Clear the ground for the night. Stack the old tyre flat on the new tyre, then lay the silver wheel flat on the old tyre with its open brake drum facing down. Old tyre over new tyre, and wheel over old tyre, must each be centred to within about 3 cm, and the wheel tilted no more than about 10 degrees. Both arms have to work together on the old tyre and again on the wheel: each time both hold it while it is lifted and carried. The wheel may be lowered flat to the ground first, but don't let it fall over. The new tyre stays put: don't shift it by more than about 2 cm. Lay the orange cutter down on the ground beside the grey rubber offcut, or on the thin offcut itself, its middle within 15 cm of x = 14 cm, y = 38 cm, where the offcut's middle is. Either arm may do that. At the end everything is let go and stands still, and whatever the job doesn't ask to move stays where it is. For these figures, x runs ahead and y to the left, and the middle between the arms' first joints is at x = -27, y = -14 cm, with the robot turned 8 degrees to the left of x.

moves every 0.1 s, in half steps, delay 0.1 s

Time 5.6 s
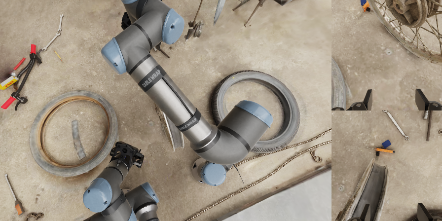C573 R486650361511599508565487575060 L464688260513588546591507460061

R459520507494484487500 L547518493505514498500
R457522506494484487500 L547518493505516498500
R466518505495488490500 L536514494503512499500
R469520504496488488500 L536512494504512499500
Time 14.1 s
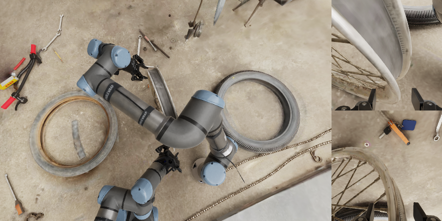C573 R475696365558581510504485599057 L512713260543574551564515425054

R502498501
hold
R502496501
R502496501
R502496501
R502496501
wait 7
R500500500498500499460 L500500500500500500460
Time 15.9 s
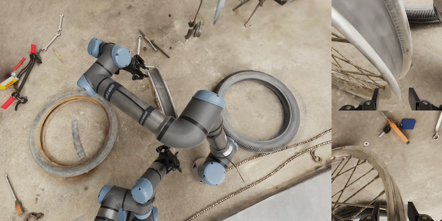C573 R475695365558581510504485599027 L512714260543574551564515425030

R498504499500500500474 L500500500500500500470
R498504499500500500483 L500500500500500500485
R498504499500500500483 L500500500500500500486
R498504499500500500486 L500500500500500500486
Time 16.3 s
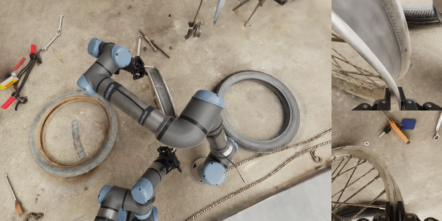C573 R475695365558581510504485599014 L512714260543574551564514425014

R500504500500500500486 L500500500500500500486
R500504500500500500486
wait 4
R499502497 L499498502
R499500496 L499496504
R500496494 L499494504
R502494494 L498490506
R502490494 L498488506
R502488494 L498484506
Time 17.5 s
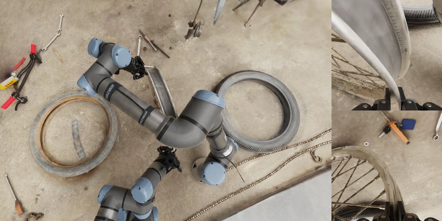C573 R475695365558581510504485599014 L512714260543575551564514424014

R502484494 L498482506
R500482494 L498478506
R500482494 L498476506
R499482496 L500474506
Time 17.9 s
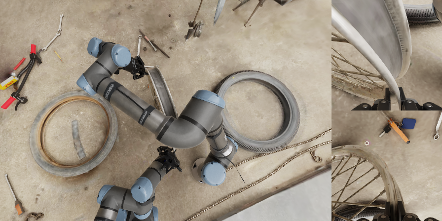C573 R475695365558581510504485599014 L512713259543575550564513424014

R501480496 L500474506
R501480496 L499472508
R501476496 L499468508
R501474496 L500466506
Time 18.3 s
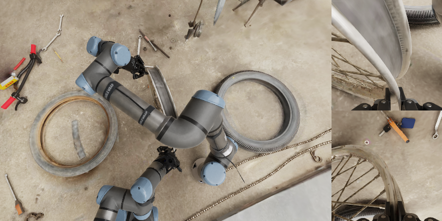C573 R475693365558581510504485599014 L512712259543575550564513424014

R501478496 L500470506
R501484496 L500474506
R501488496 L500480506
R501492496 L500482506
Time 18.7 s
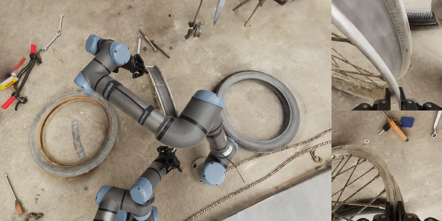C573 R475691365558581510504485599014 L512710259543575550564513424014

R501494496 L500484506
R501496496 L500484506
R501496496 L500486506
R501496496 L500486506
R501496496 L499486508
R501496496 L499486508
R501496496 L499486508
R501496496 L500486506
R501496496 L500486506
R501496496 L500486506
R504496495499500504490 L498486506503500503490
R504496495498500506490 L496486505502502507490
R508494494496502511490 L491484501500502511490
R513490494495502515490 L490484499499504515490
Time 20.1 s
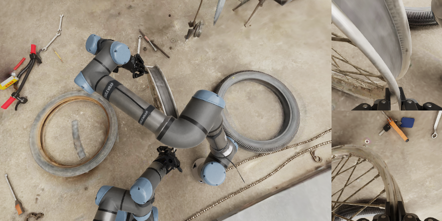C573 R475691365557582509504486599014 L511709259542576549563514424014

R511490493495502515490 L490484499499502515490
R511492493496502511490 L492484499500502511490
R513492492495504515490 L489482496499502515490
R515492493493504519490 L485482495498504518490
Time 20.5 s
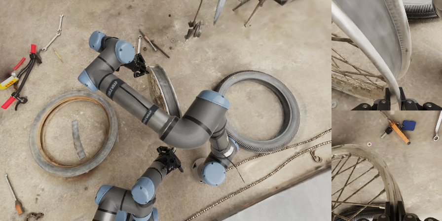C573 R476690364552585507506488599014 L510709258539579547562516423014

R519492490493506525490 L482482491496506524490
R520492490492506529490 L480482491496506528490
R523494489491506531490 L479484488496506530490
R523496489490506533490 L479486488496506530490
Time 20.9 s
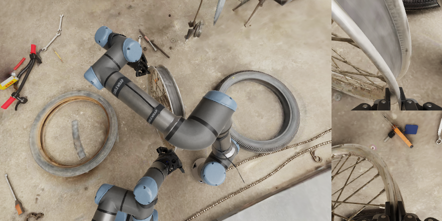C573 R478690364544589504509491599014 L508709257532584544558519421014

R522500487490506533490 L479488488496506530490
R522502487490506533490 L477490487496508530490
R522506487490506533490 L477492487496508530490
R522508487493506531490 L477494487496508530490
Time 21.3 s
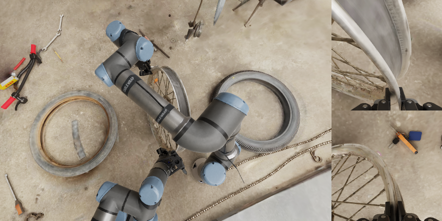C573 R481691363531595498513498599014 L505709254521589540553524418014

R522512485492508533490 L477498487495508532490
R522514485492508533490 L477500487495506532490
R521518484492508535490 L477502487494506534490
R521520482492508535490 L477504487494506534490
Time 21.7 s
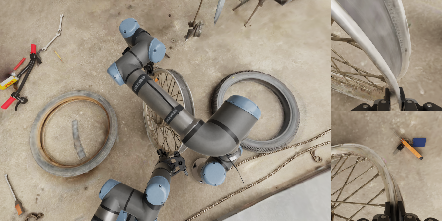C573 R484693362517598494516503599014 L502710251509593536546528416015

R521522482492506535490 L478506486496508535490
R522526480492506535490 L476508485497508533490
R520528480493506536490 L476510485497508533490
R520530480493508536490 L476512485497508533490
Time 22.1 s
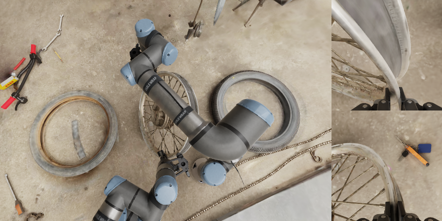C573 R487697360503599490518509598014 L499712249497595532539531413015

R514522484495506526490 L482508491499506525490
R514524484495506526490 L484508492499506525490
R512524483495506526490 L484510492499504525490
R510520484496504522490 L487508495500504519490
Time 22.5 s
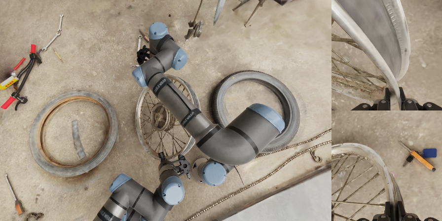C573 R489700359492599488520513597014 L497714247488594531533533412015

R510524484498504525490 L486510493499504521490
R511526483498504525490 L486512493499504521490
R510524484496504522490 L487510495500504519490
R511526483496504522490 L486512493501504522490
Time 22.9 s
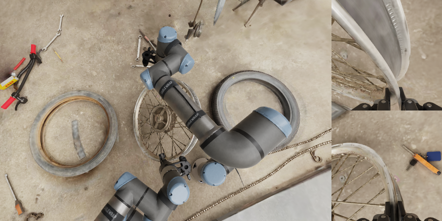C573 R490705357481597487520517597014 L495717245478593529528535410015

R511528483496506524490 L486514493501506522490
R509526482496504522490 L485512495501504522490
R509528482498506525490 L486514493501504522490
R509530482498504525490 L484518492501504522490
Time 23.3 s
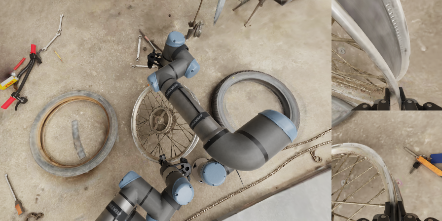C573 R492708355473595486521520596014 L493719243471591529523536409015

R509530482498504523490 L486516493501504522490
R509532482498504523490 L486518493501506522490
R509534480498504525490 L486520493501506522490
R507532481498504523490 L486520493501506522490
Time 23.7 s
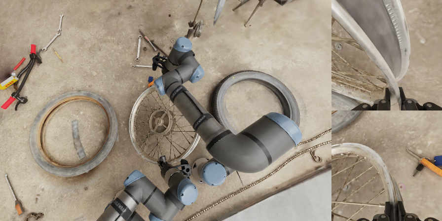C573 R493712354465592486521522595014 L492722242464589528518537409015

R507532479498504525490 L486520493501504522490
R506534479498504525490 L484522492501504522490
R506534479498504523490 L484522492501504522490
R506534479498506523490 L484522492501506522490
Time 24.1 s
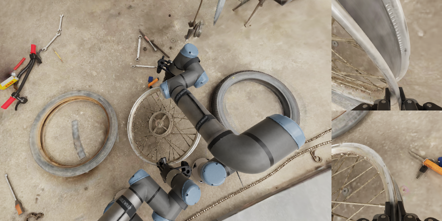C573 R495718352455588486520525595014 L489726239456585528512537408015

R506536479498506523490 L486522493501506522490
R506536479498506523490 L486524493501506522490
R506538479496504524490 L486524491501506522490
R504540478496504524490 L486524491501506522490
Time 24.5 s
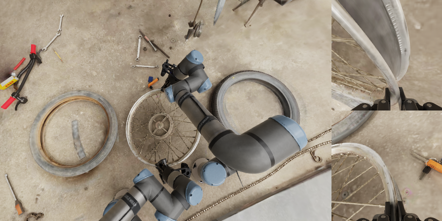C573 R496723350447584487520528594014 L487729238449581529507537407015

R504540478498504525490 L486524491503506522490
R502530482498502518490 L489518494503504516490
R502530482498504518490 L489518494503504516490
R502530482498504518490 L489518494503504516490
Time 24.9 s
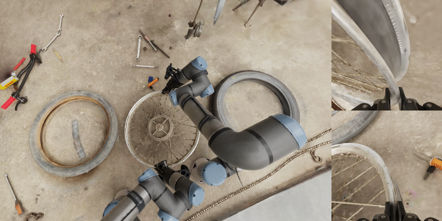C573 R497727348440579487519530593014 L486733236443577529502537407015

R503534480500504519490 L489520494502504518490
R502530482500504517490 L489518494503504516490
R503532480500504519490 L489520494502504518490
R503532480500504519490 L489522494502504518490
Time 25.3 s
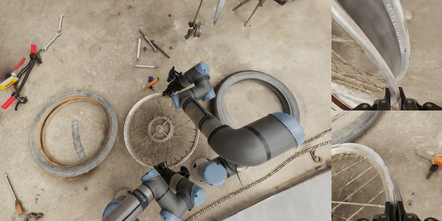C573 R497731347435575488519532593014 L485735234439573530498537407015

R501534479499504521490 L489524494502504518490
R501532479500502519490 L489520494503504516490
R501532479500502519490 L489522494502506518490
R501532479500502519490 L489522494502506518490
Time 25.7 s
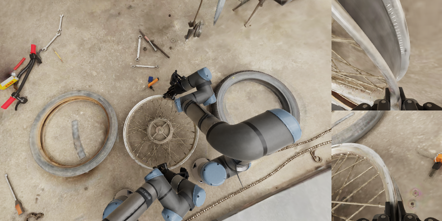C573 R498736345429570489518533593014 L483739233434569531494536407015

R502536477499504521490 L490524492502506518490
R501532479498504518490 L489522494503506516490
R500528477499504521490 L490516492502506518490
R500522477499504521490 L488512492504506518490
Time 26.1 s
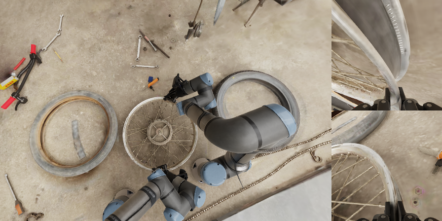C573 R499741342424564490517535592014 L481742231429563532489535407015

R499518480500502517490 L491508495503504516490
R500514483499502515490 L494508498504504512490
R498514489499500510490 L497510501504502508490
R497516490500500506490 L501514504
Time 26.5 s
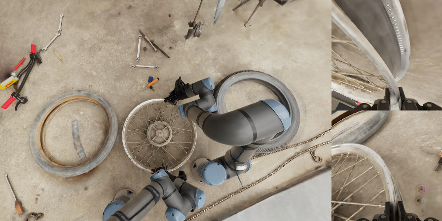C573 R499744341420559491516536592014 L480744229426559533486535407014

R496516494 L502514505
R498514495 L502514505
R497510497 L502512505
R497508497 L502510505
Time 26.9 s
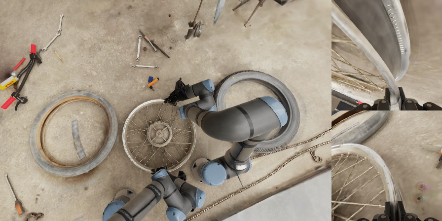C573 R499746340419558491516536592014 L480746229425558533485535407014

R496506499 L502508505
R496506499 L503508503
R496504499 L503508503
R498504499 L503506503
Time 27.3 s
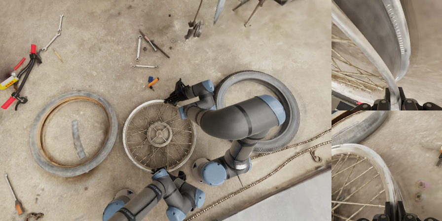C573 R499748340419558491516536592014 L480747229425558533485535407014

R497502501 L501506503
R497502501 L501506503
L501506503
R497502501 L501506503
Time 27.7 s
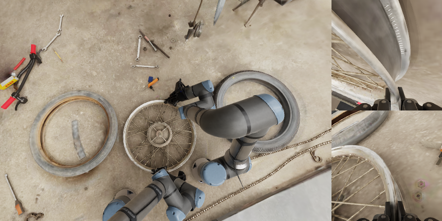C573 R499749340419558491516536592014 L480748229425557534485535408014

R497502501500500500540 L501504503500502500540
R500500500500500500540 L500500500500500500540
R500500500500500500540 L500500500500500500540
R500500500500500500540 L500500500500500500540
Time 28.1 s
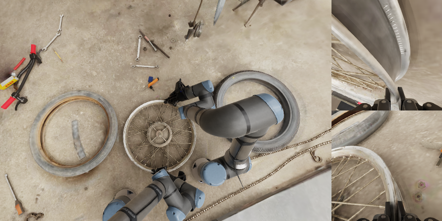C573 R499749340419558491515536592025 L480748229426557534485535408018

R500500500500500500531 L500500500500500500538
R500500500500500500515 L500500500500500500522
L500500500500500500506
hold
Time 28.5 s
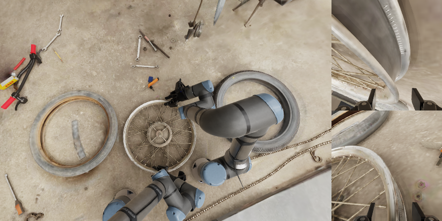C573 R499749340419558491515536592056 L480748229426557534485535408054

hold
hold
R500488500500500500520 L500488500500500500520
R500476500500500500520 L500476500500500500520
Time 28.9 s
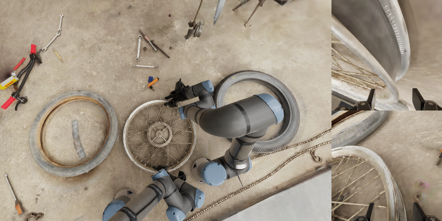C573 R499749340419558491515536592056 L480748229426557534485535408056

R500464500500500500520 L500464500500500500520
R500454500500500500520 L502456501501500498520
R500450500500500500506 L502452501501500498513
R500448500 L500450500
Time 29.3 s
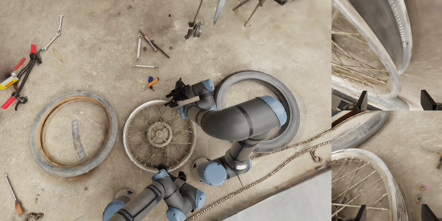C573 R499745340419558491515537592076 L480744229426557534485535408075

R500458500 L500460500
R495458502502500501512 L498460506500500500512
R492460506502500501512 L496462511500500500512
R487456506500500500512 L493460514500500500512
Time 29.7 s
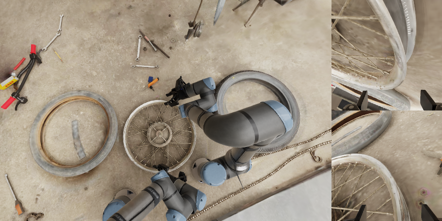C573 R499739341419558491516537592076 L480739229426558534485535408076

R485454507500500500512 L491456518500500500512
R482454508 L491456520500500500506
R487464508 L492464516
R490474505 L496474511
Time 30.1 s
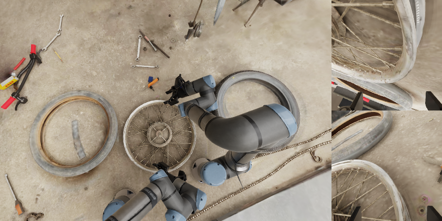C573 R497735341419557491515537592088 L479735231426557534485535408087

R494484504 L497484508
R497492501 L499492504
R497496501 L499496502
hold
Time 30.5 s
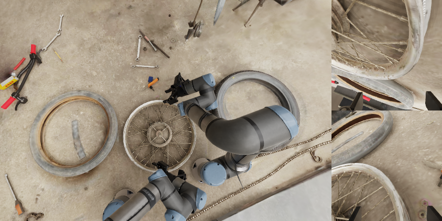C573 R496733342419557491515537592088 L478733232426557534485535408087

hold
L501498503
L500498511499494497500
L501500522498488495500
L499500538496480492500
L496504554493470489500
L491504571492462487500
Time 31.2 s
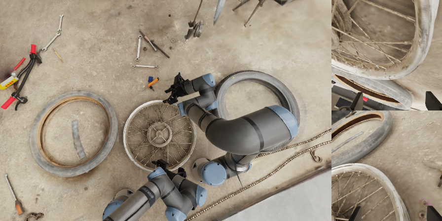C573 R496733342419558491516537592088 L478732235425559529491534407087

L485506590491454484500
L476508608490446481500
L464508630489440477500
L447510647490434473500
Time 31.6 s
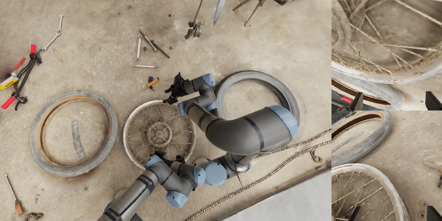C573 R496732342419558491516536592088 L477733244425564514509531405087

L429510663492430469500
L402510677493426466500
L375510689496424464500
L343510694501420462500
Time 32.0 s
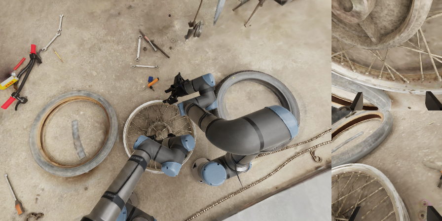C573 R496732342419558491516536592088 L469734263432573491539525411087

L370508649502438471500
L344508650506438470500
L313508648509436469500
L267508652514430467500
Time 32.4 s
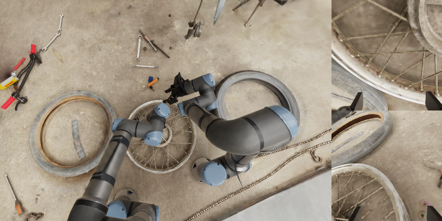C573 R496732342419558491516536592088 L452735284448582474566518427087

L306508620511444474500
L271506611516442474500
L240506598518440474500
L287504572516452480500
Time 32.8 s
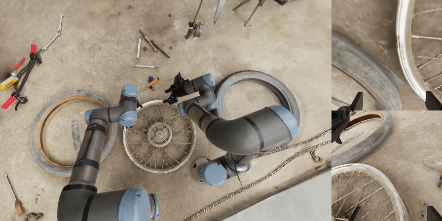C573 R496732342419558491515536592088 L427735300467588467584512447087

L248504563520448480500
L214504544525444479500
L267504529519456483500
L230502512522452485500
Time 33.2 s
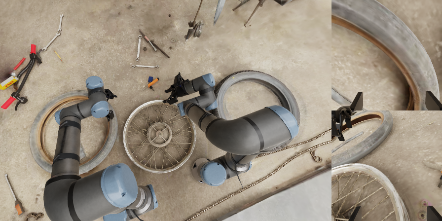C573 R496732342419558491515536592088 L393736309484594469595507471087

L301502503517464489500
L263500485520460490500
L229500462524456492500
L277500465520464492500
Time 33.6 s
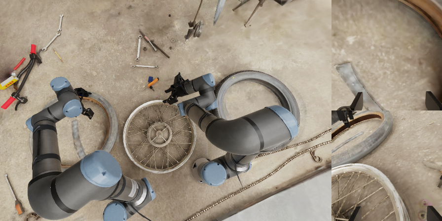C573 R496732342419558491515537592088 L369736309492596474599504486087

L249500442524460494500
L239498421523458495500
L293500432518468496500
L281498413520466499500
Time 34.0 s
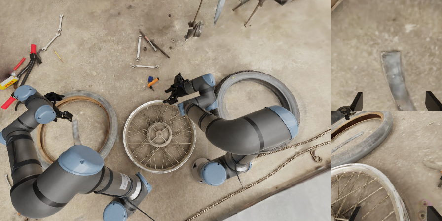C573 R496732342419558491515537592088 L335735301499599483600501505087

L282498398522466499500
L279498382521466501500
L290496376521468501500
L315498381518472502500
